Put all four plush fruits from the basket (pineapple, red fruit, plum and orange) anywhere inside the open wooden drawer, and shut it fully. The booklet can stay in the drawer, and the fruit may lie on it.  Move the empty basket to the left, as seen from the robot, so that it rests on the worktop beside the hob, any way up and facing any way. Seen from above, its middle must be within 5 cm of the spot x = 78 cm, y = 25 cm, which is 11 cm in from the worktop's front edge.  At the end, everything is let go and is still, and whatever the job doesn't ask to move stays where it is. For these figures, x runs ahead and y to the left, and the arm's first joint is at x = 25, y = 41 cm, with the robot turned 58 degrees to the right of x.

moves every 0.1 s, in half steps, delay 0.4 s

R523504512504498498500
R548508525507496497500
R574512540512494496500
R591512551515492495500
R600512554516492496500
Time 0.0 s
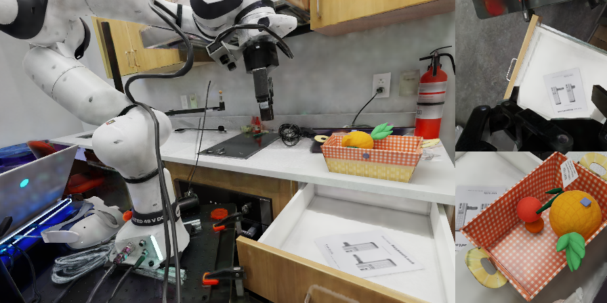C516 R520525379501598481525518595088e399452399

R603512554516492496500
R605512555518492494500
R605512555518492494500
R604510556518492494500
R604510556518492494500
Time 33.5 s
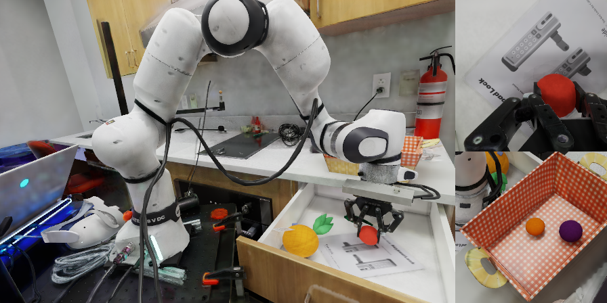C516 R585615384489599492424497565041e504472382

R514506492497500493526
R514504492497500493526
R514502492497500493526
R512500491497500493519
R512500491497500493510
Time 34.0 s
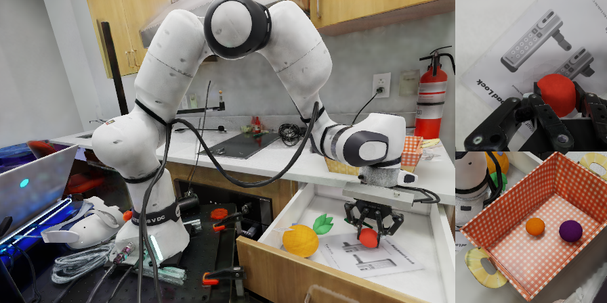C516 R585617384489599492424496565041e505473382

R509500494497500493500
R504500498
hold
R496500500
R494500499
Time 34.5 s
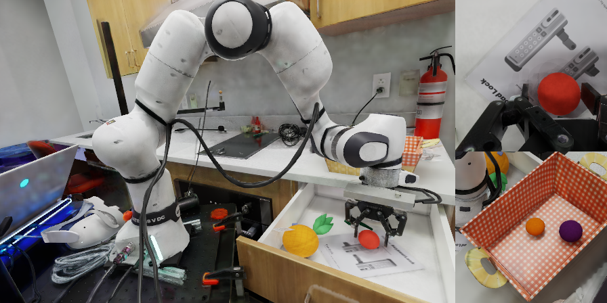C516 R586618383491599492424498565067e505473383

R494500499
R496498500
R497498501
R497496501
R498496499
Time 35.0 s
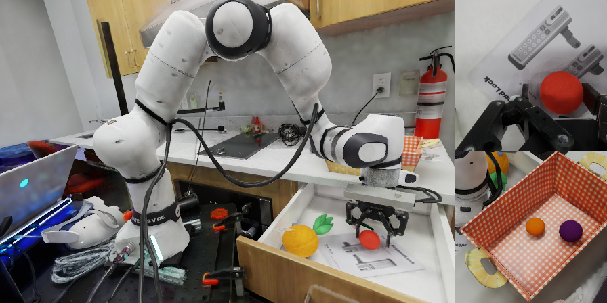C516 R587618383492599491424500565067e505473384

R498496499
R498496499
R498496499
R498496499
R498496499
R498496499
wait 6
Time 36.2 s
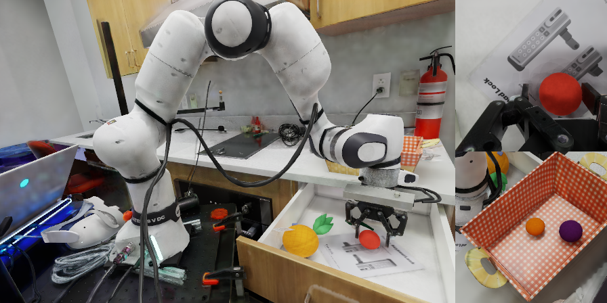C516 R587618383492599491424500565067e505473384

R501474503
R501446503
R501402503
R495368501
R489346503
R484336504504500505500
R480338506509500505506
R479342511511498505506
R482346515514498504505
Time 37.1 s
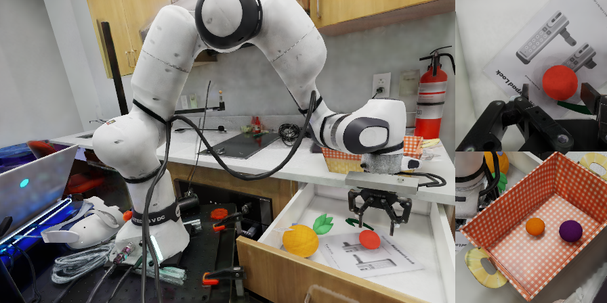C516 R589606382495599490424503565067e500467384

R486350519517496503500
R494354536518496501500
R504356551518496501500
R521374581518496501500
R534390605518494501500
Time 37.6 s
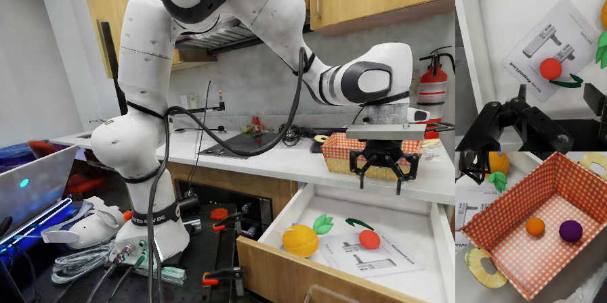C516 R589579381495599491425503566073e487456384

R540426616517494503500
R543456618517496503500
R543476613516500505500
R536494583513500506500
R539504582513500506500
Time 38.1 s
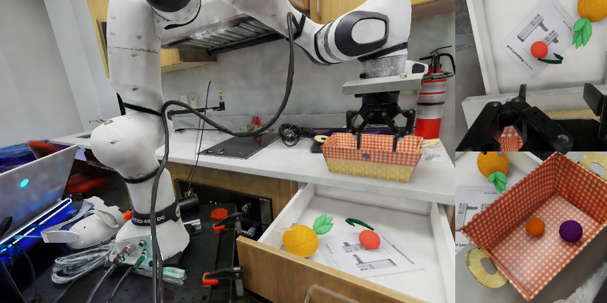C516 R590551391498600497425501566072e477450387

R543510587515502507500
R546512601516502505500
R539510587513502506500
R539512589513500506500
R542512593513500506500
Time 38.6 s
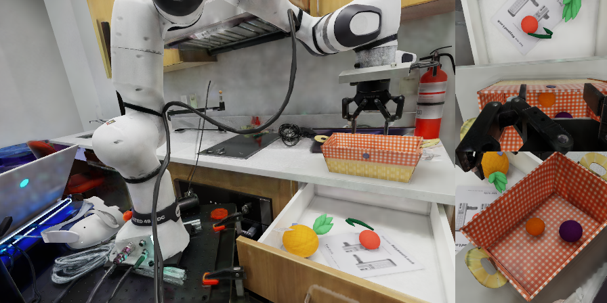C516 R595546406500600501423499564072e480451389

R544512597514500504500
R538510584513502506500
R535512577513502506500
R533510569511502505500
R530510565511500505500
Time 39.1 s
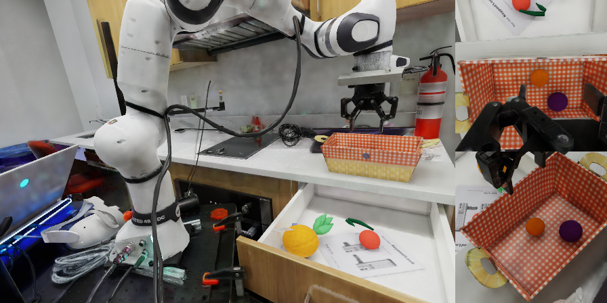C516 R600548419500600504423497564072e486454391

R526508561510500506500
R525508555510500506500
R520508547510502506500
R518508544509502505500
R516506540507500507500
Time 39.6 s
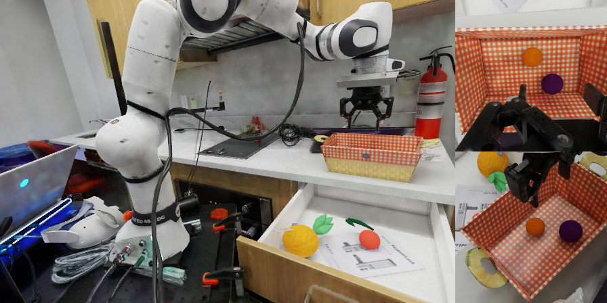C516 R605549429501600507424496564072e490458393

R514506542507500507500
R514506542507500507500
R511506535507500507500
R508506529507500507500
R507506523507500507500
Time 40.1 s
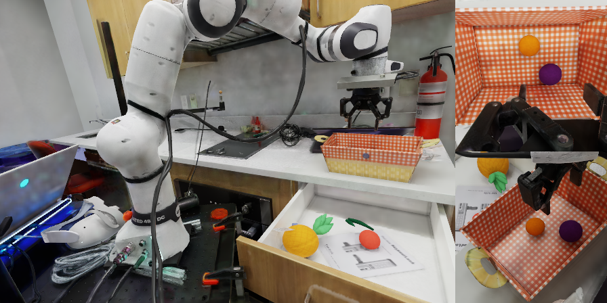C516 R607550434502600509424496564072e493460394

R505504522506500506500
R505504522506500506500
R504504521506500506500
R505504519506500506500
R505502515504500505500
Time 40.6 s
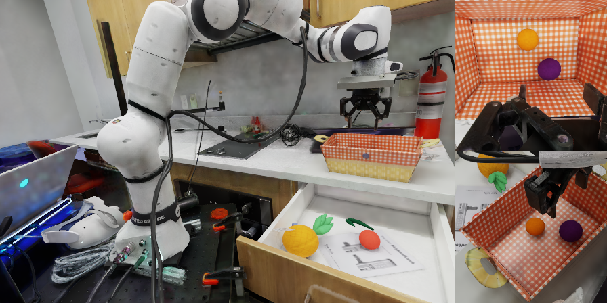C516 R608550436502600510424495564072e494461395

R505500508
R503500502
hold
R499498497
R498498496
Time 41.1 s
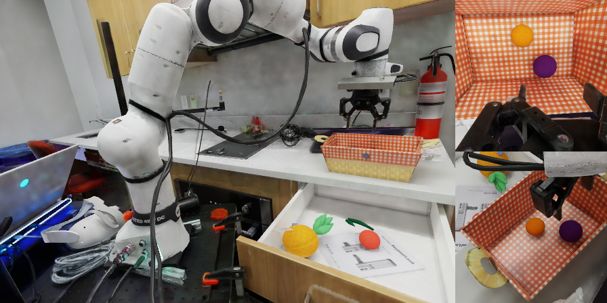C516 R608551439499599512424492564072e496463396

R498498496
R498500496
R498500496
R498500496
R497498498
R497498498
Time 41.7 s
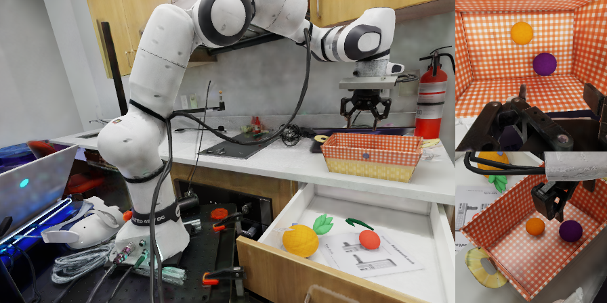C516 R609551439499599512424491564072e497464396

R496520500
R496542502
R496572507
R499594509
R505592510
R508590510
R509580508
R509570508500500493500
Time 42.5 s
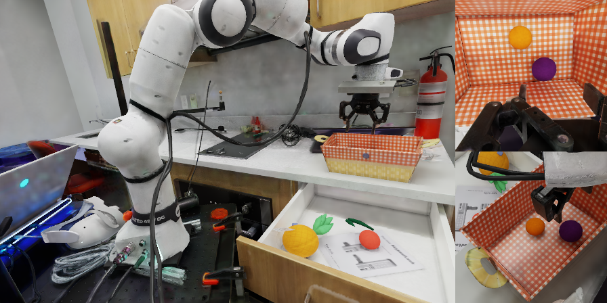C516 R608554439497599512424490564072e497464396

R507560507500500493500
R509544505500500493500
R508536502499500495500
R511532502499500495500
R511530502497500493500
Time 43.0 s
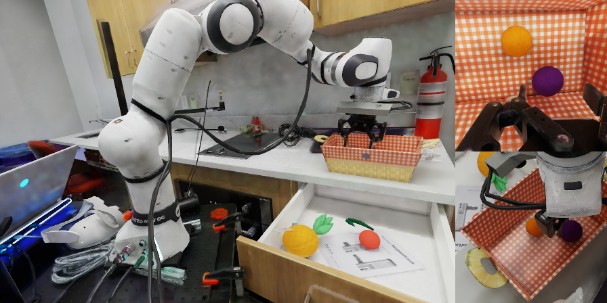C516 R607570441496599513424489565072e501468396

R510530503498498492500
R510530503498498492500
R510530503497498493500
R509524501497498493500
R512522500497500493500
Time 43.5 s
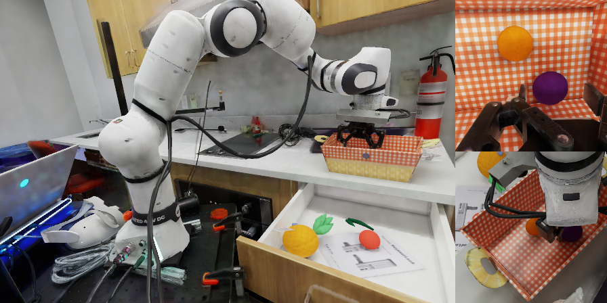C516 R607575441496599513425488565072e502470397

R512520500497500493500
R513516498497500493500
R512514500498500492500
R512512500498500492460
R512512500497498493460
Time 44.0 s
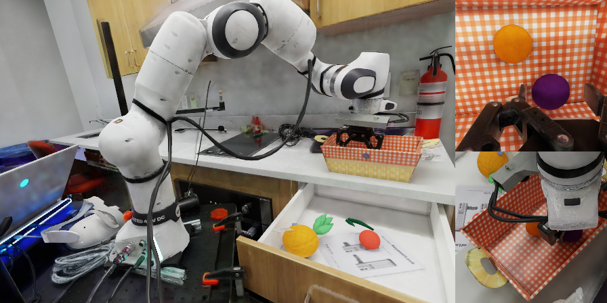C516 R607578442496599513425488565072e503471397

R510512499497498493460
R507510500499500495460
R504508500499500497460
R500504500499500497460
R500502500500502500462
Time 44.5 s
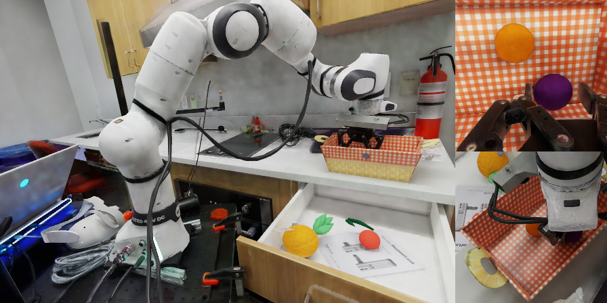C516 R607579442497599513424489565060e503471397

R499500502500502500462
R497500501500502500462
hold
hold
hold
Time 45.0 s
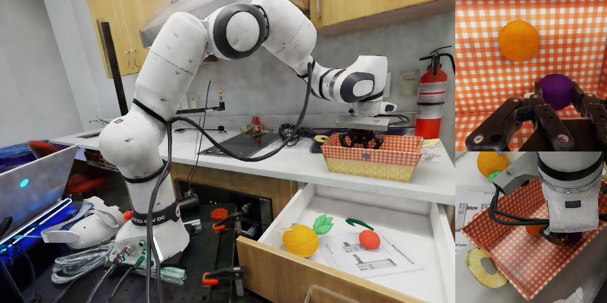C516 R608580442499599512424492564039e503471397

hold
hold
hold
hold
hold
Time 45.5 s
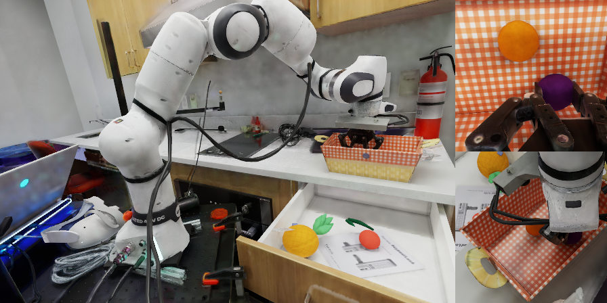C516 R608580442499599512424492564039e503471397

R498470496
R498440492
R499394486
R496354479
R486332461
R477328449
R463366433
R454404425503498507490
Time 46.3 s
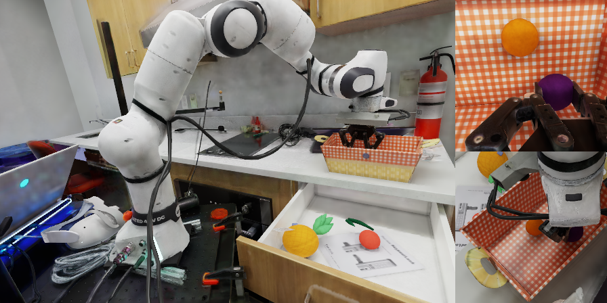C516 R609574441501599512424493565039e501469396

R446438423505496508490
R451464442506494506490
R447478442506494506490
R441484439506494506490
R438484429505494503490
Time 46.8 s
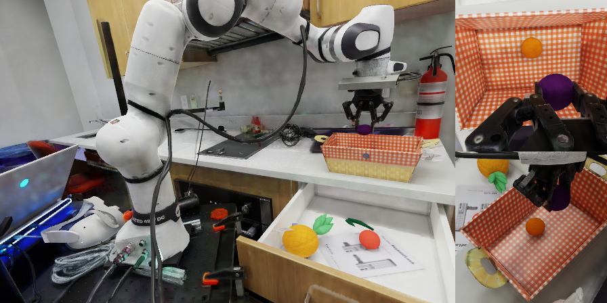C516 R607550430502600510426495567039e492459393

R449484441506494501490
R450482437507494500490
R452482433507494497490
R450484425507494497490
R459482440507496497490
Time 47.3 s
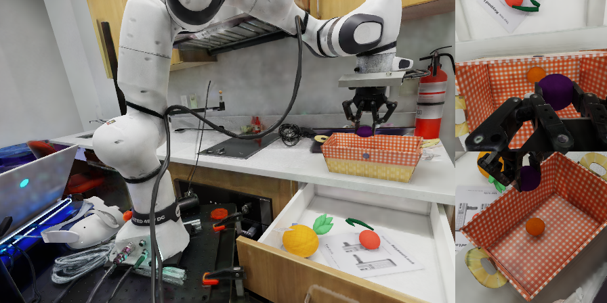C516 R600549418499600510426493567039e486454390

R459482437507496497490
R459482437507496497490
R455484428508494495490
R463484442508494495490
R464490440508496495490
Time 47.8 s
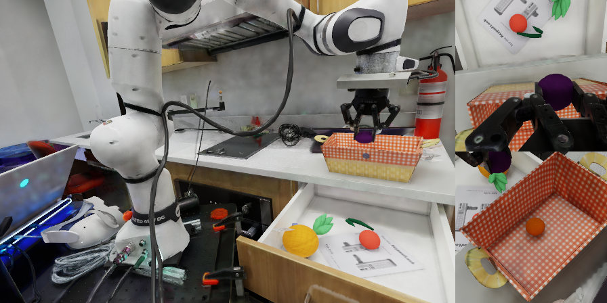C516 R591549405497600509425492566039e478450387

R462498439506496494490
R459504433506496494490
R468502448506496494490
R471514452508496495490
R475528457509494494490
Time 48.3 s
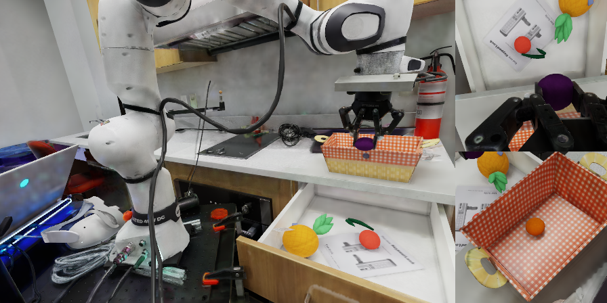C516 R583550390497600509426491566039e471447386

R475542452509494494490
R482534464507494493490
R489542472506496494490
R497552482506496494490
R499566486506496494490
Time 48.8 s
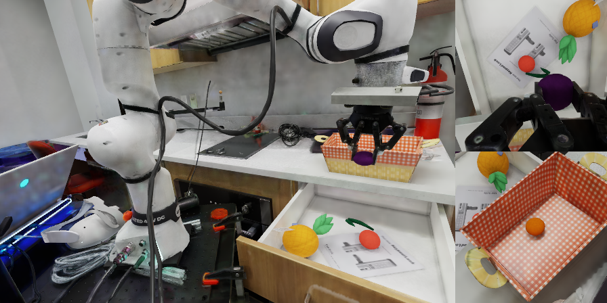C516 R576554380496600509426491566039e467445385

R506558487508496495490
R511566490508496495490
R518570494508496495490
R521580496508496495490
R522566499508496495490
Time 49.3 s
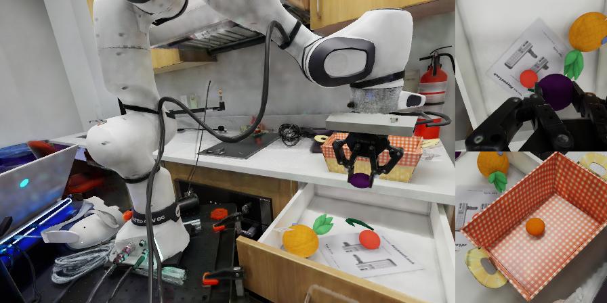C516 R571566374497600509425492566039e468446383

R523570497505496496490
R523574497505496496490
R524582496505496496490
R522568495505496496490
R522572495505496496490
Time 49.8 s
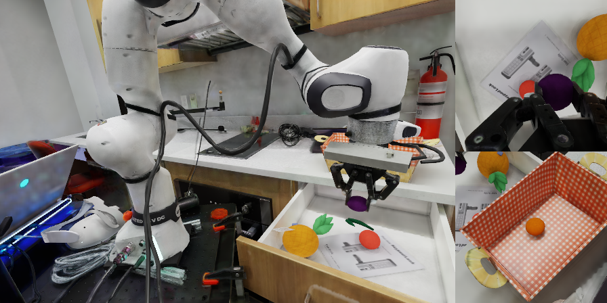C516 R570582373497599510425491566039e475449380

R523576493
R522582490
R522572490
R522566490
R525556490
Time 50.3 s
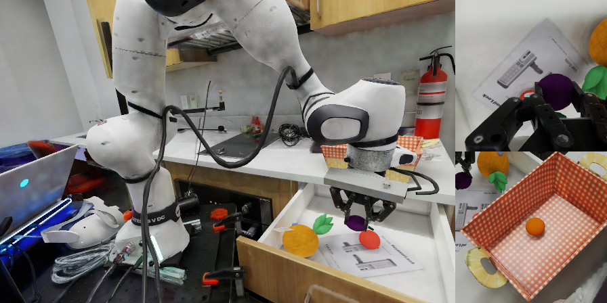C516 R570596374498599511425491565039e483454377

R528548489
R530542485
R530534485
R531528484
R530520485
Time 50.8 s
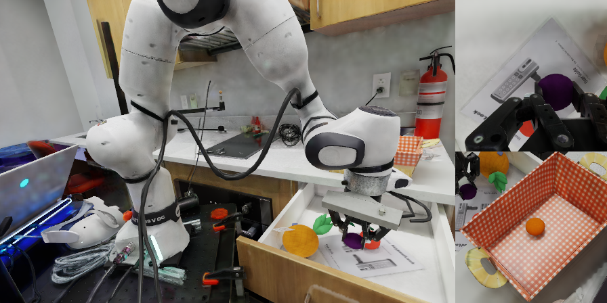C516 R569609374498599512425490566039e490460375

R530518485
R528518484
R528518484
R528516484
R528514484
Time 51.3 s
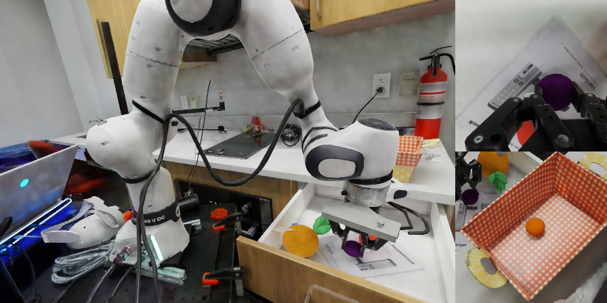C516 R569615374498599513425490566039e494463374

R528512484
R527508483498496496524
R527506483497496498524
R527504483498496499524
R527502483498496499517
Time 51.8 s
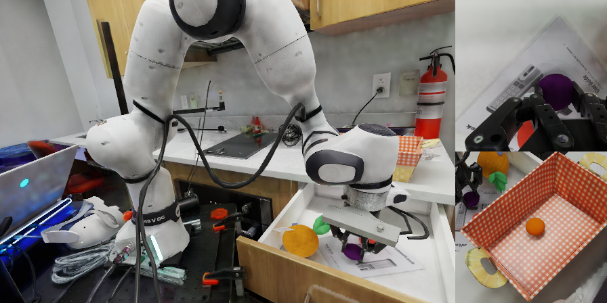C516 R569618375498599513425490566039e496465373

R525502485498494499508
R522502487
R513504494
R505502499
hold
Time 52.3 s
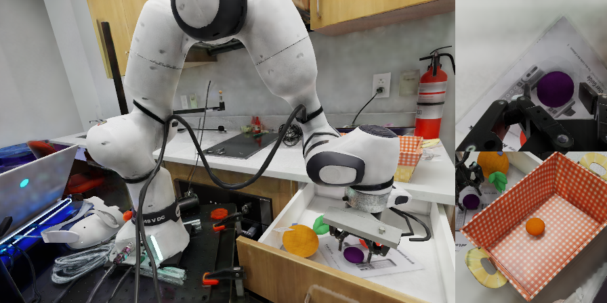C516 R570618374499599513425490566063e496465373

R496498502
R495496501
R495496501
R497496501
R497496501
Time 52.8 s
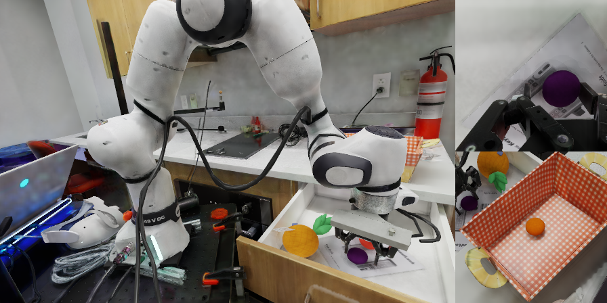C516 R573619372499599512424492564063e498467373

R497496501
R497496501
R497496501
R497496501
R497496501
R497496501
R497496501
R497496501
R497498501
R497498501
R497500501
R497500501
R497474501
R497446501
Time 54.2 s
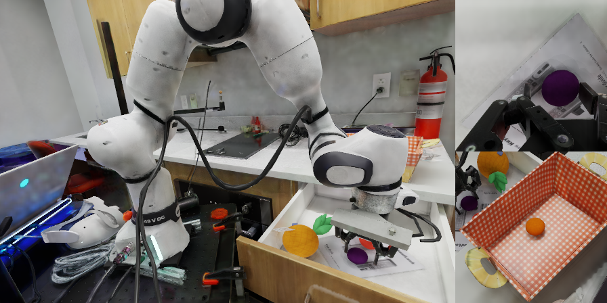C516 R573619372498599512424491564063e498467373

R498402499
R499368502
R496348502
R495340504
R492342505497502498506
R493346503495502497506
R497350510494504499505
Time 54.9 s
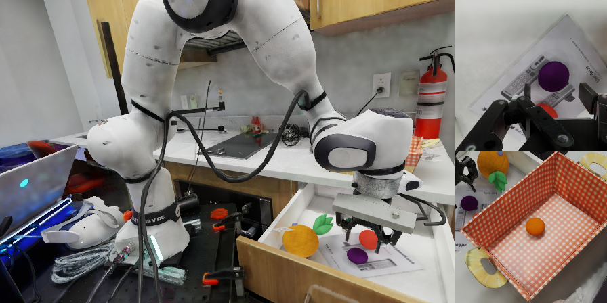C516 R573610372498599512424490564063e493462375

R502352515494504499500
R516360531493506500500
R534364544491506499500
R554382566491506499500
R569400582490506501500
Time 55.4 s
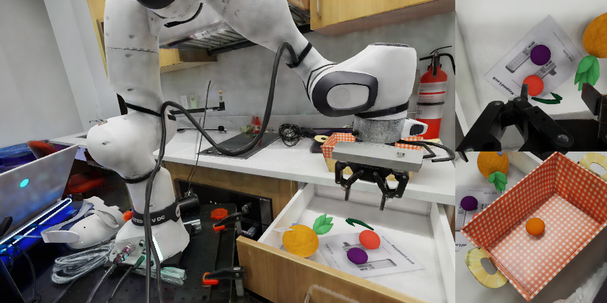C516 R573577373499599511422492562069e475449381

R576434584488506500500
R579462578488506500500
R579482569490506501500
R582500566492506502500
R586510566492506502500
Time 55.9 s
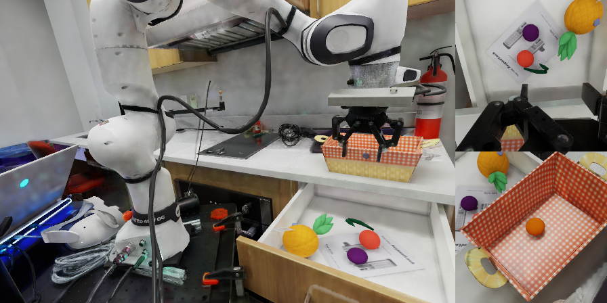C516 R577553384500600510422494563069e466445386

R589516569490506501500
R590518571490506501500
R591518574490506501500
R588518570490508501500
R575516550493508500500
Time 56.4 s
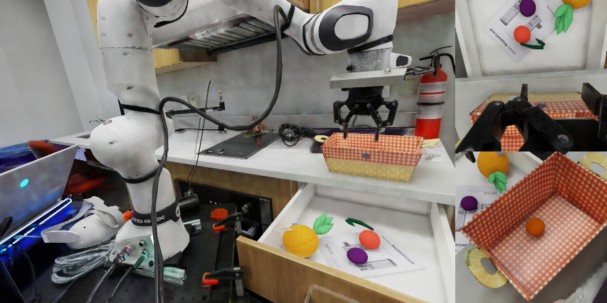C516 R586547400500600507422496563069e471447388

R568516542493508500500
R563516531493508500500
R559514529493508500500
R556514527494506499500
R551514524494506499500
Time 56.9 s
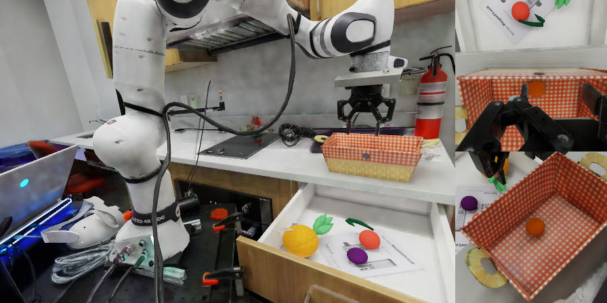C516 R595548413500600504422497562069e481451390

R545514518492506498500
R543514514492508498500
R541514513492508498500
R538514514494508499500
R539514512494508499500
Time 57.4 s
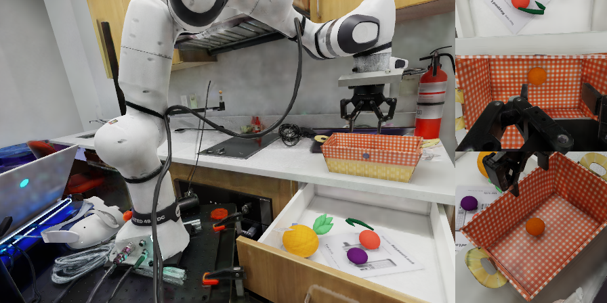C516 R600549420499600504422497562069e487455392

R535514507494506499500
R533514504494506499500
R531514500494506499500
R527514498494508499500
R527514498494508499500
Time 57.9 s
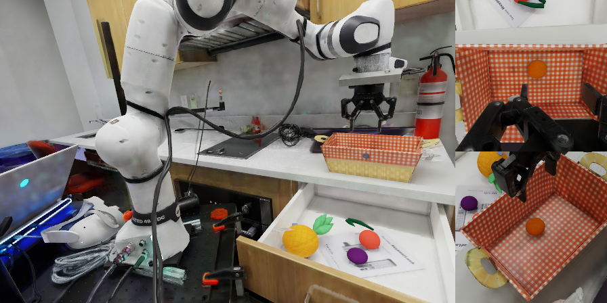C516 R603549423499600503422498563069e489457393

R525514497494508499500
R523514500494506499500
R516510500
R509506501
hold
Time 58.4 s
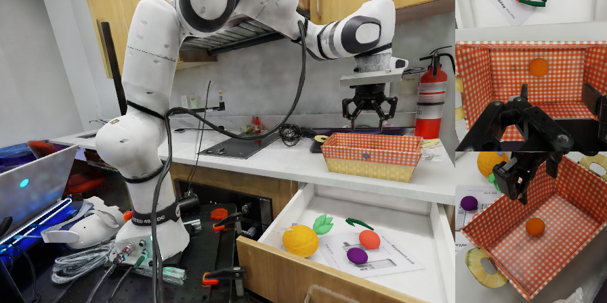C516 R604549423500600502423498563069e490458393

R498496499
R497494498
R497496498
R496498500
R494498499
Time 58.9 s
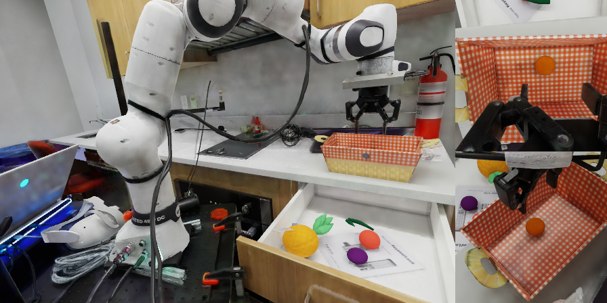C516 R607551423500600500424500565069e493460393

R494498499
R494498499
R495498497
R495498497
R494522499
R494544499
R497574498
R503594499
R510594499
R515596498
R515586498
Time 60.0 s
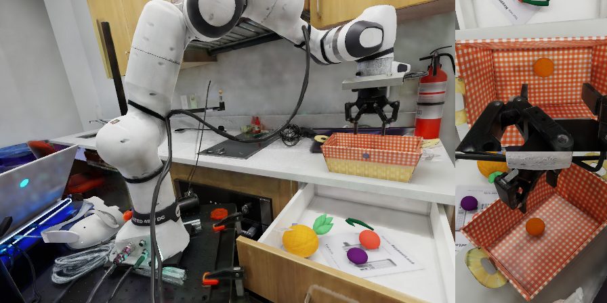C516 R606552423499600500424500565069e493460393

R517576499503502495500
R517564499503502495500
R517550499501502494500
R518542497501502494500
R515536498501502494500
